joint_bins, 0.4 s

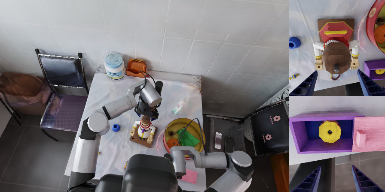R joints -64 -63 74 -142 -71 83 14, 158 -160 121, -7 -1 -100, -17 -99 2, 54. L joints -108 29 -78 -56 103 92 51, 438 13 277, 1 0 -100, -24 -97 0, 69. Camera 28 0 1264, 49 3 -87, 11 -99 2

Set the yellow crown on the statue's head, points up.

130 136 127 122 135 134 140 136 128 128 128 128 128 128 128 173
